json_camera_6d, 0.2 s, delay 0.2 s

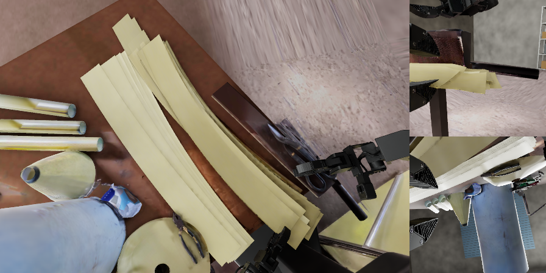R 314 115 770, -98 19 5, -12 -38 -92, 43. L 302 361 878, 62 -69 36, -12 37 92, 34. Camera 970, 0 -21 -98
{"right": {"position": [0.314, 0.115, 0.770], "rotation": [0.159, 0.906, -0.391, -0.124, -0.375, -0.919], "gripper": 0.043}, "left": {"position": [0.302, 0.361, 0.878], "rotation": [0.771, 0.620, -0.145, -0.121, 0.366, 0.923], "gripper": 0.034}}

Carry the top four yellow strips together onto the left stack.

{"right": {"position": [0.314, 0.116, 0.772], "rotation": [0.158, 0.906, -0.392, -0.123, -0.376, -0.918], "gripper": 0.042}, "left": {"position": [0.301, 0.349, 0.826], "rotation": [0.769, 0.607, -0.203, -0.008, 0.326, 0.945], "gripper": 0.008}}
